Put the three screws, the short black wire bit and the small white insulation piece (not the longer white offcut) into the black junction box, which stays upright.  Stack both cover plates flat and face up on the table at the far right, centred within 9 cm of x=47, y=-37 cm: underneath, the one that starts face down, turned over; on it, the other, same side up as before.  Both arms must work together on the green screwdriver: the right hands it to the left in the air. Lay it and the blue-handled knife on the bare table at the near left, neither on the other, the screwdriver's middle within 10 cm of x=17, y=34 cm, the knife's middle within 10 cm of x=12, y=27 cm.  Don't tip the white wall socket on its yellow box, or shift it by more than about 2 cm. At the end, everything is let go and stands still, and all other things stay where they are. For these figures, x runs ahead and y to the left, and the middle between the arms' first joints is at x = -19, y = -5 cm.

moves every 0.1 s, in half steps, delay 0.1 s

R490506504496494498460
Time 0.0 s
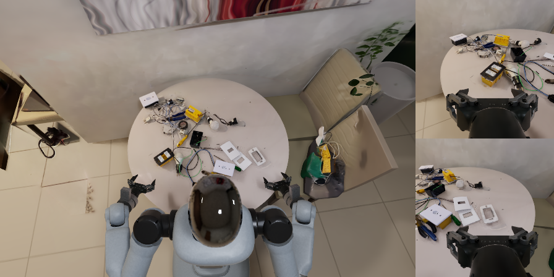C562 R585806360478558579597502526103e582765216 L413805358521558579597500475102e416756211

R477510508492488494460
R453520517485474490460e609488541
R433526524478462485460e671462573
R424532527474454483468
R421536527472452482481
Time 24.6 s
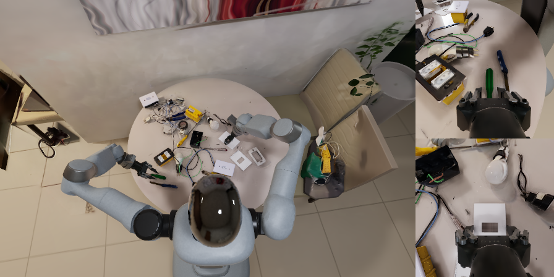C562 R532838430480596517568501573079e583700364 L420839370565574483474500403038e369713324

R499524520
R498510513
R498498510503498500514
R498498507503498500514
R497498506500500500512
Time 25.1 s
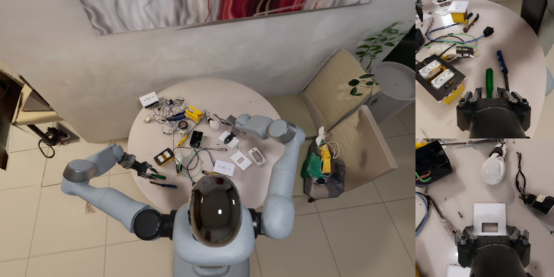C562 R532842431480596518568500573088e580705366 L420839370565574483474500403038e369713324

R497496506500500500505
R497494508
R497494508
R498494507
R497496506
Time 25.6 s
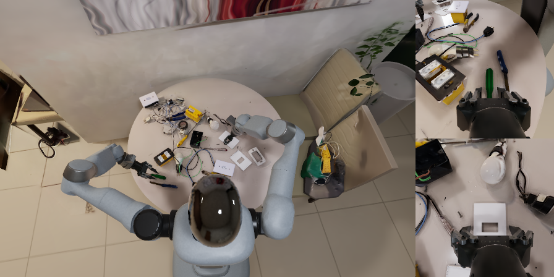C562 R532842432480597517568501573092e580705366 L420839370565574483474500403038e369713324

R498496504
hold
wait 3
R503484497
R507466496501500501500
R515446478501504501500
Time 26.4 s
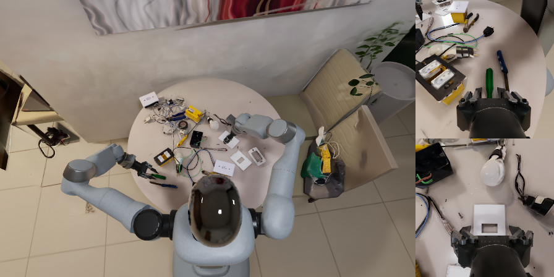C562 R532838432480596518568500574092e582701364 L420839370565574483474500403038e369713324

R523438460
R524454426499508501460
R529476402499512501460
R525500389497510503461
R521510399499508501480e541476470
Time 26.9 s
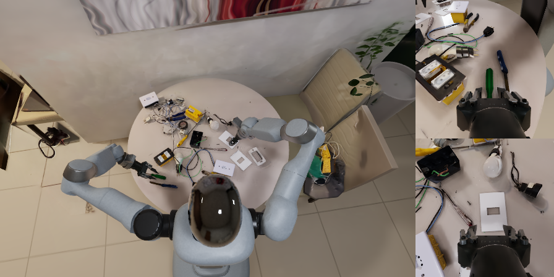C562 R539828416481596521574500568053e593690357 L420839370565574483474500403038e369713324

R513518428499504501491e516486485
R506518456497502500500
R506512483
R503506492
R503504494
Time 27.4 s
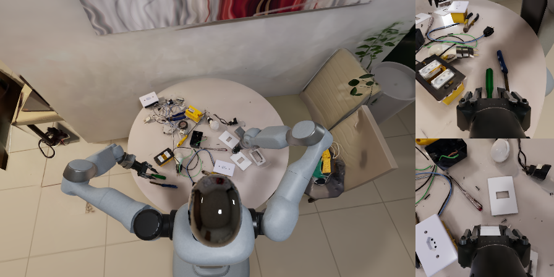C562 R540831407481596521575500566044e597688354 L420839370565574483474500403038e369713324

R503504494
R504502496
R504502496
R503502497
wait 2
L489488502501502501500
L480478505503504503500
L466456513505510506500
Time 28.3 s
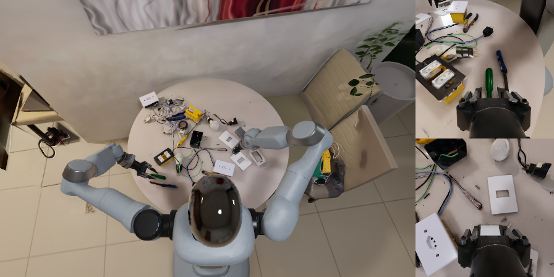C562 R541831406481596521575501566044e597688354 L417837370564575483473501404038e369711323

L457440513507514507500
L493446522511522512473e490484474
L530462521515528516473e496486490
L586474522518536516482
L611490517518540519495
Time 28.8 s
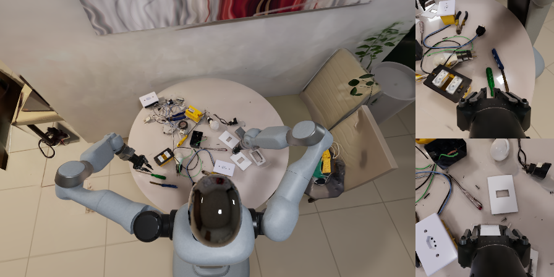C562 R541831406481596521575501566044e597688354 L418827375548585479453505412012e369706323

L627494513518542519500
L623496512518542519500
L620496512518542519500
L618496513519542521500
L617498514519540521500
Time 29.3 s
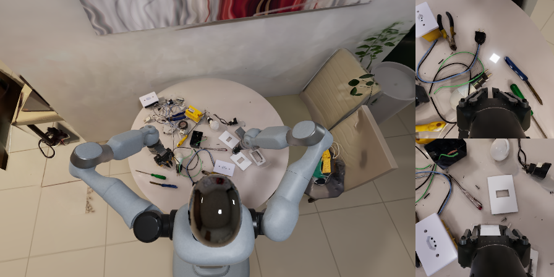C562 R541831406481596521575501566044e597688354 L449827381522596481423505436011e384700341

L617500511518540519500
L593518506515532516500
L573530503509526513500
L538536497505514509500
L518530502503506503500e521526516
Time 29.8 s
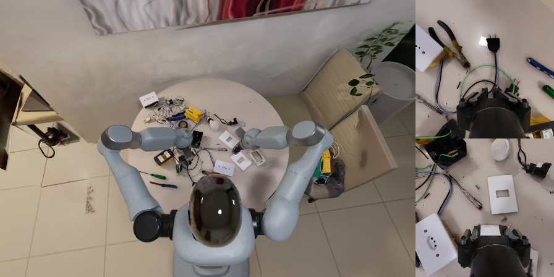C562 R541831406481596521575501566044e597688354 L471831383505599490409501459011e404698357

L500520500e501520504
L501506501
hold
hold
hold
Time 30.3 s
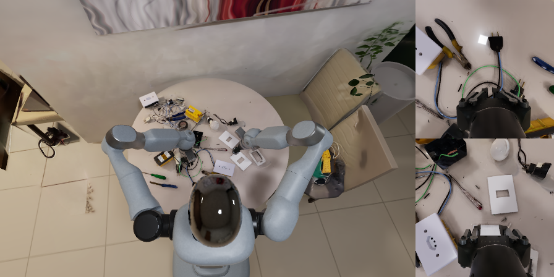C562 R541831406481596521575501566044e597688354 L471833383505599489409500459011e406701359

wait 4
L501504499500496500500
L501508499500492500500
L500510497500494500500
L501510499500494500500
L501510499500492500500
L503510500501494499500
